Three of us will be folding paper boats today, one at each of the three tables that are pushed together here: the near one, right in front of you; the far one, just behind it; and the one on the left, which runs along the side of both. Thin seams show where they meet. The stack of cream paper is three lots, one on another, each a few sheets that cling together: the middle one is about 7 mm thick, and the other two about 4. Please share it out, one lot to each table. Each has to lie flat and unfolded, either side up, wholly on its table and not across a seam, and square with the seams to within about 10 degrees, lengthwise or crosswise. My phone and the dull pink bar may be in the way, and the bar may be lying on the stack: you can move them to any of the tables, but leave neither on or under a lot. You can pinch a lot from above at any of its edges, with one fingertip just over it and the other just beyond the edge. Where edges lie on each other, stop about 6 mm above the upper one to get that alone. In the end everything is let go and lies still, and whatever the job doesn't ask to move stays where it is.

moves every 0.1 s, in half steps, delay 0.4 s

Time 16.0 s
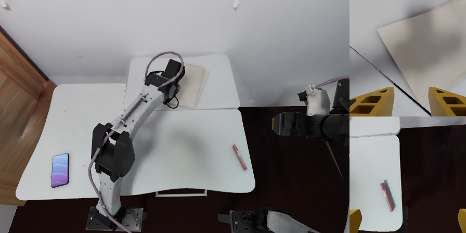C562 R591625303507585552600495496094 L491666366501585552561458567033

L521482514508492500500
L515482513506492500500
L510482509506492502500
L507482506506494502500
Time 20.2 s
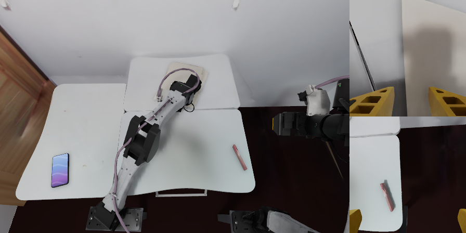C562 R591625303507585552600495496094 L497693368474585547525459588033

hold
L500494500
L499494502
L501494502
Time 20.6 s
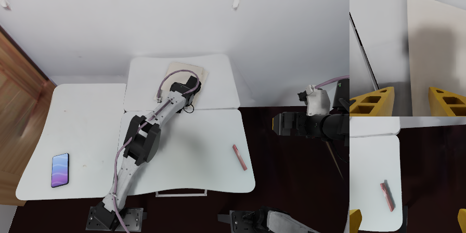C562 R591625303507585552600495496094 L496695368473585546525460588033

L502494501
L502494501
L499494502
L499494502
L499494502
L500496500500500500468
L501494502500500500468
L501494502500500500490
L503494503502500499493
L503496505502500499493
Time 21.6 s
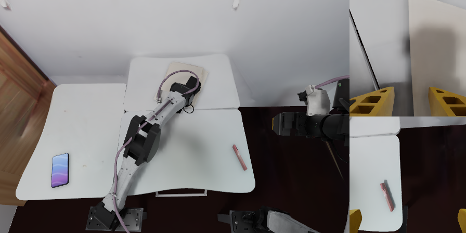C562 R591625303507585552600495496094 L496695367473585546525460588011

L500498500500500500493
L500496500
L501496502
L501496502
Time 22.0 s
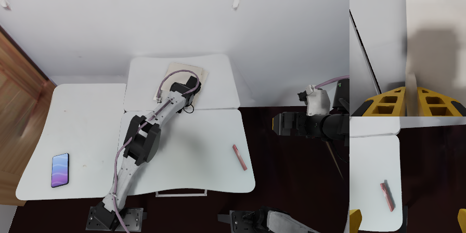C562 R591625303507585552600495496094 L496695367473585546525460588008

hold
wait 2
L495474490498498499493
L489448482
L477438466496494499493
